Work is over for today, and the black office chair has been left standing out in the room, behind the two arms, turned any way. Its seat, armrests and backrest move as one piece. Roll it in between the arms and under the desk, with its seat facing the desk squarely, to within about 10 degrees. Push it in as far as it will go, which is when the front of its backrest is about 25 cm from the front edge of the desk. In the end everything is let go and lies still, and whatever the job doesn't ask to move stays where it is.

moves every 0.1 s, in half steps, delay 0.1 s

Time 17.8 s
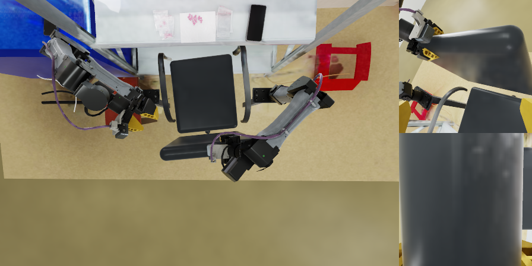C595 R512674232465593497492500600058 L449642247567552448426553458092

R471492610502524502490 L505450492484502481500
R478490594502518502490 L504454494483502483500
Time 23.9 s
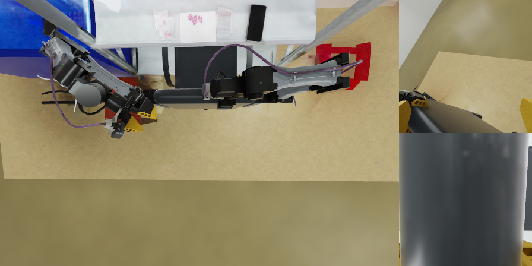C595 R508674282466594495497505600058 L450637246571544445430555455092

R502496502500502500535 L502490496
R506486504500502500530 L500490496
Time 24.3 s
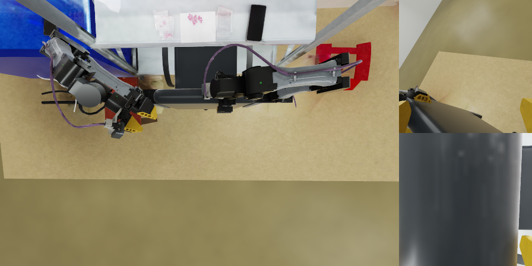C595 R509675283467594496498503600092 L450637246571544445430555455092

R530412501 L500490496
R536384501497500506500 L500490496
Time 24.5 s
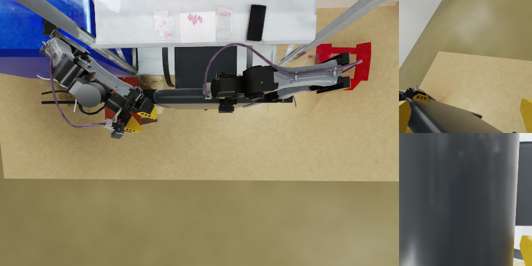C595 R510670283467594497498503600092 L450637246571544445430555455092

R546380504 L502490498
R548406502496498500500 L502490498
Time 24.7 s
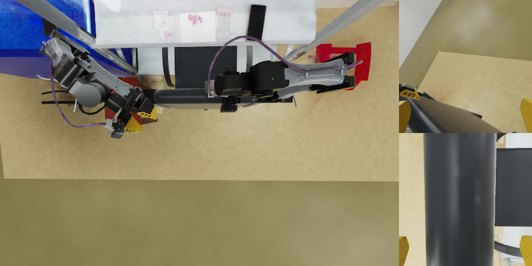C595 R511662283464593497498503600092 L450637246571544445430555455092

R546430502496498500500 L502490496
R536462499 L500490496
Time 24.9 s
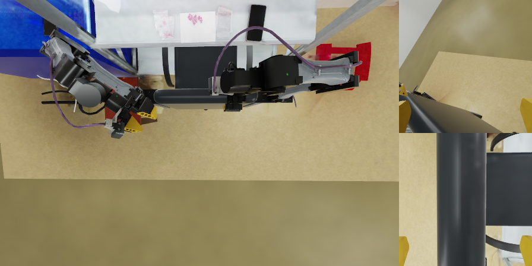C595 R515654284462593497498503600092 L450637246571544445430555455092

R524478498 L500490496
R514484497 L500490496
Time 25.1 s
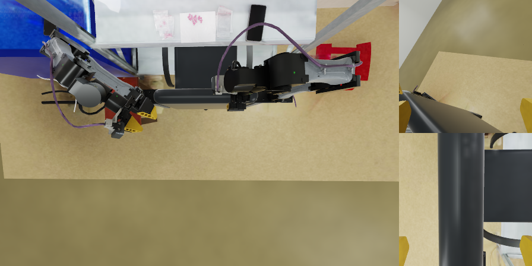C595 R516653284464593497498503600092 L450637246571544445430555455092

R508482497 L500490496
R504480496496500504500 L502490496
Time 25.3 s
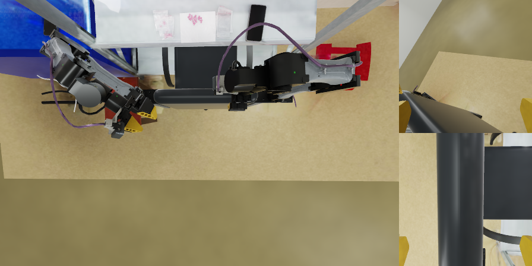C595 R517653284465594497498503600092 L450637246571544445430555455092

R502480496496498506500 L502490496
R502480496496498506500 L500490496
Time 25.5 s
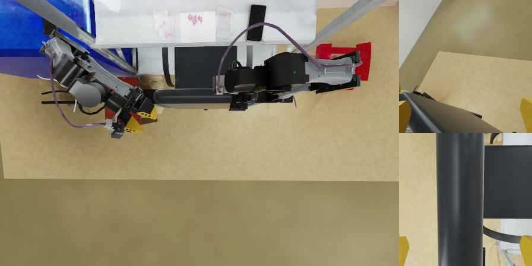C595 R517654284466594497498502600092 L450637246571544445430555455093

R500480496496498506500 L500490496
R500480496496500506500 L502490498
R500480496496500506500 L502490498
R500478496495498508500 L502490496
R500478496495498508500 L500490496
R500478496495498508500 L500490496
R500478496495498508500 L500490496
R500478496495500508500 L500490496
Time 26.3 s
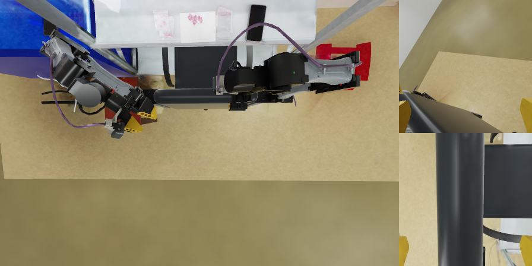C595 R517654284466594497498502600092 L450637246571544445430555455093

R502482496496498506500 L502490496
R502484496496498506500 L502490496
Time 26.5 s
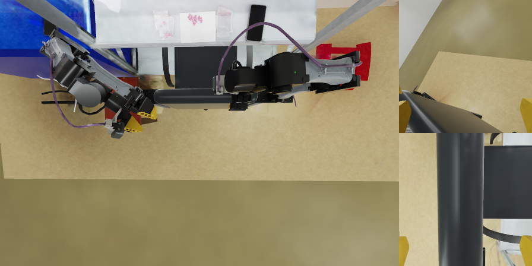C595 R517653284466594497498503600092 L450637246571544445430555455093

R502484496496498506500 L502490498
R502484496496500506500 L502490496
R502484496496498506500 L500490496
R502484496496498506500 L500490496
R502484496496498506500 L502490498
R502484496496500506500 L502492496
R502484496496500506500 L500490496
R502484496496498506500 L500490496
R502486496496498504500 L502490498
R502486496496498504500 L502490498
R502486496496498504500 L500490496
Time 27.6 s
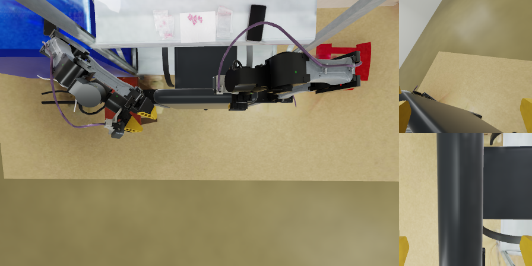C595 R517652284465594497498503600092 L450637246571544445430555455093

R502488496 L500490496
R502490496 L500490496
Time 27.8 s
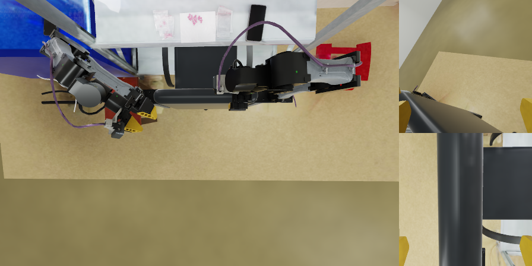C595 R517652284465594497498503600092 L450637246571544445430555455093

R503490494 L502490496
R503490494 L500490496
R503490494 L502490498
R503490494 L502490498
R503490494 L502492496
R503492494 L500490496
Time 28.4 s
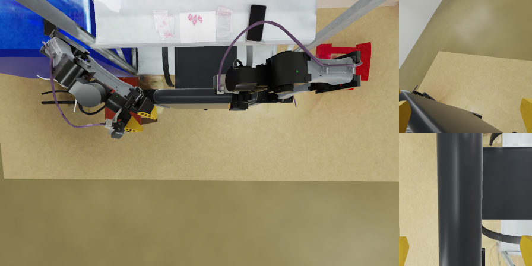C595 R517652284464593497498503600092 L450637246571544445430555455093

R502494496 L500490496
R502496496 L500490496
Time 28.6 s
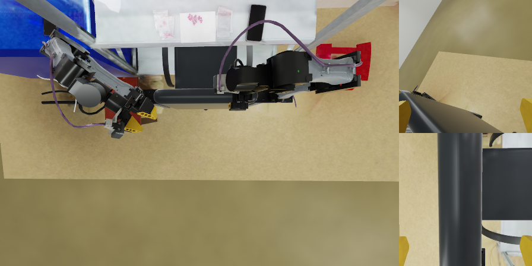C595 R517651284464593497498503600092 L450637246571544445430555455093

R502496496 L500490496
R500496496 L502490496
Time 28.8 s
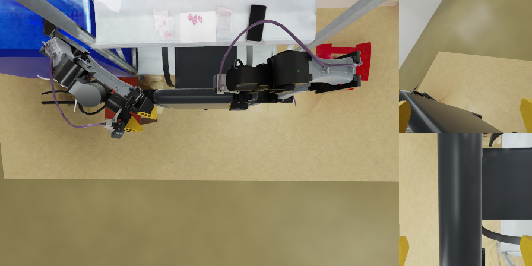C595 R517651284464593497498503600092 L450637246571544445430555455093

R500498496 L502490496
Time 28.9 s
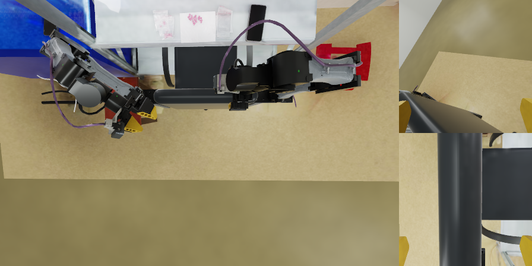C595 R517651284464593497498503600092 L450637246571544445430555455093

done
